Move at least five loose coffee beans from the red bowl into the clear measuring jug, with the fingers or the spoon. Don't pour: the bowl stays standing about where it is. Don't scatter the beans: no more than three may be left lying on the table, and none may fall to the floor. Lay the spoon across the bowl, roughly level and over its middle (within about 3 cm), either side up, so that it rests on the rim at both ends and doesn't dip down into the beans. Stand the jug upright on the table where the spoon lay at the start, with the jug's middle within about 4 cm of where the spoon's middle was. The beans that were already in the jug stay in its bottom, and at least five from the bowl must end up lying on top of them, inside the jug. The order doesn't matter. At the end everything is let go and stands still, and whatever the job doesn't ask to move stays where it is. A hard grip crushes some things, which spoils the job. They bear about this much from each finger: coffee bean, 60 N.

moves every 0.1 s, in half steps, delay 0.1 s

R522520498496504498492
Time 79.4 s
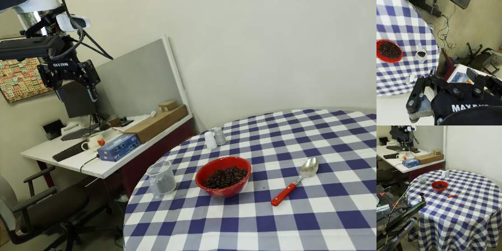C518 R427508386480595524405475519083e402404265

R544540496494508497492
R544540496494508497495
R562550496493510495500
R572556497493508493500
R582562498493510491500
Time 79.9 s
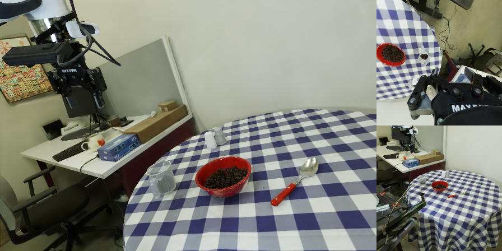C518 R432515385481596521406476524075e403404269

R570550501495506492500
R571552503495506492500
R575554505495506492500
R585560504495506492500
R573548505495504492500
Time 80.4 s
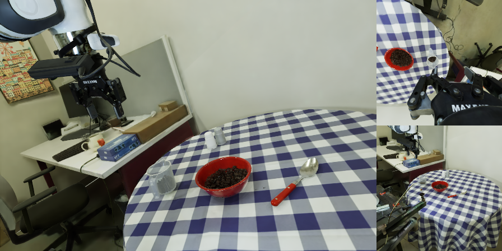C518 R443526383485597518407480530075e407404278

R577552505495502492500
R579554506495502492500
R587560506493504493500
R575550505495504492500
R577554505495504492500
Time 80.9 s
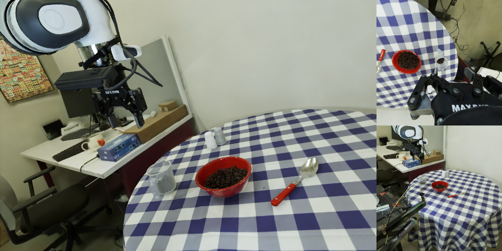C518 R454536381487598514408483535075e412406287

R579556504495504492500
R587562504493504493500
R575550505495502492500
R579554504495502492500
R581556504495502492500
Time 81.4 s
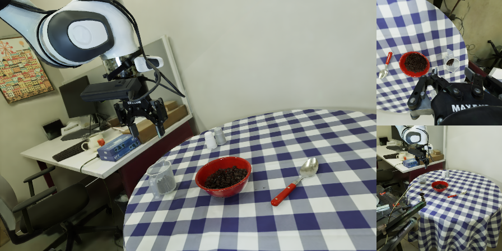C518 R465546380490599511409486540075e417410297

R587562504493504493500
R575552505495502492500
R579556504495502492500
R581558504495502492500
R589562503495504492500
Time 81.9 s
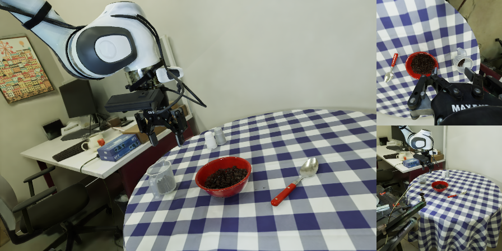C518 R476556379492599507411490544075e423415306

R577552503495502492500
R579556504495502492500
R579556504495502492500
R581556504495504492500
R577552503495502492500
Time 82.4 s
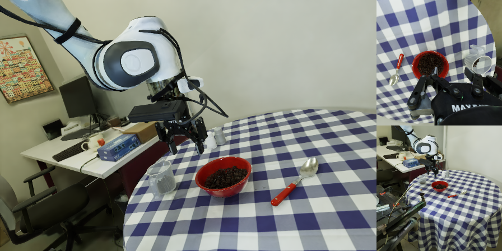C518 R487566378495600503413494548075e429422314

R569546503495502492500
R561538506495502492500
R553530507497502494500
R545524508497502494500
R541518506497502494500
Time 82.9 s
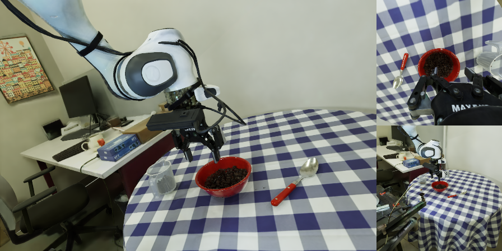C518 R495573378496600500413497550075e433428319

R537516504499502494500
R535514505499502494500
R534514503499504494500
R534512503497504494500
R530508503
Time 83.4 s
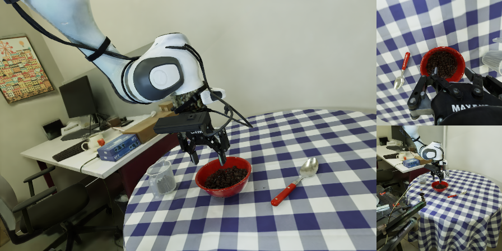C518 R498576377498600499414498551075e435430321

R524506504
R520502504
R517500504
R517498504
R517498504
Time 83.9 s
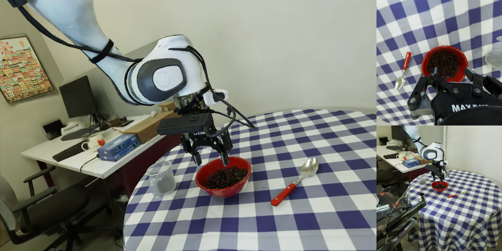C518 R499577378498600499414499551075e435432322

R514500503
R510500501
R506502501
hold
hold
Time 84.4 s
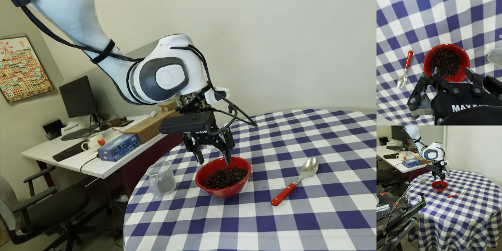C518 R501577378500600498414501552075e436432323

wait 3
R501512488
R504528476
R504554476
R498570480
R495572488
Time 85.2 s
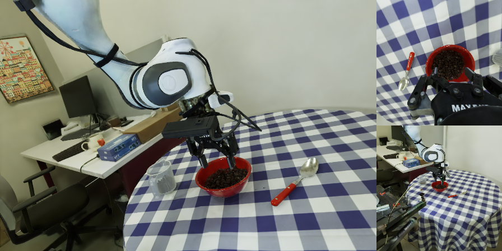C518 R503582375500600498415502553075e438435324

R492564497
R494550505504496504500
R497540508504496504500
R499530510504496504500
R501524508504496502500
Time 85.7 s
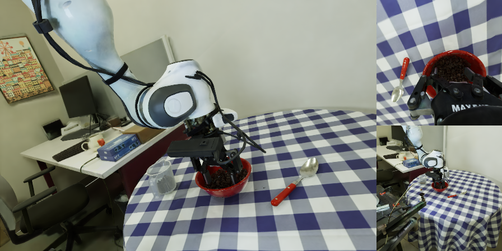C518 R502592374500600497415502553075e441440327

R499522508504496502500
R497522508
R497522508504498504500
R497522506
R499516506
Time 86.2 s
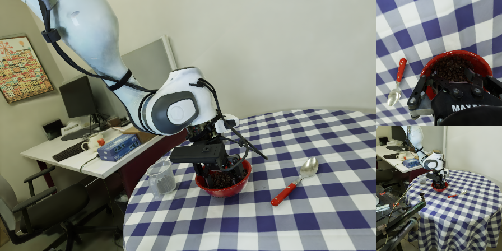C518 R502595374500600497415502553075e442443328

R499514506
R496512504
R496512504
R496512504
R496512504
R496510504
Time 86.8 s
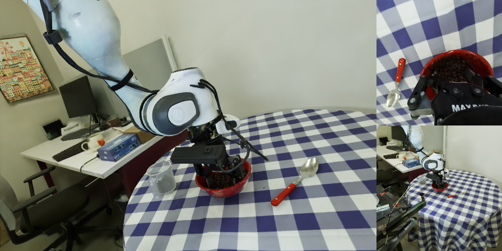C518 R502596374500600498415501552075e443444328

R496510502
R496508502
R496500502
R496490502
R496488502500498500492
R496486502500498500492
R496484502500498500482
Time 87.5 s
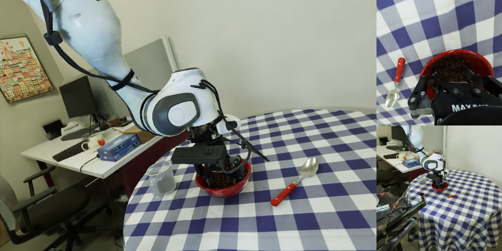C518 R502595375500600499415500552067e443444328

R494488497500498502488
R492486497500498502478
R491490493498498502487
R489490493498498502475
R489492491498498502484
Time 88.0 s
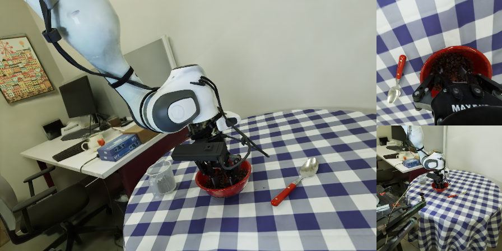C518 R503594376500600500415501552042e443443327

R489494491498498502474
R489494489498498502480
R487496489498498502489
R487496489
R487496489
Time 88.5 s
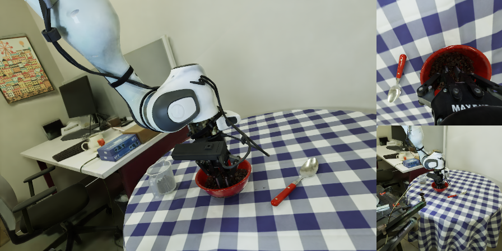C518 R503594376501600500415501552019e443443327

R487496489
R487496489
R487496489
R489496489
R489496491
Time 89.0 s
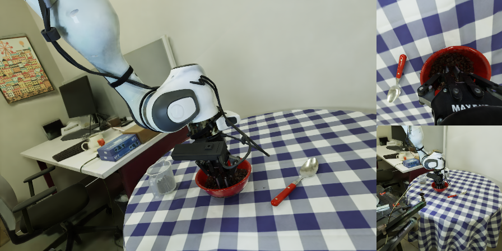C518 R503594376500600500414500551017e442442327

R491496493
R493498495
R496500498
hold
R500498502498500500483
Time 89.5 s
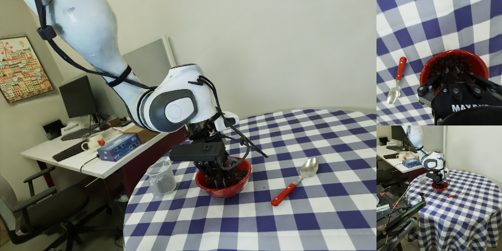C518 R501594374500600499414500551017e442442327

R502498504498500500483
R504498504500500500483
R504498504
R504498504
R504498504
R504498504
R504498504
R504498504
R504498504
R504498504
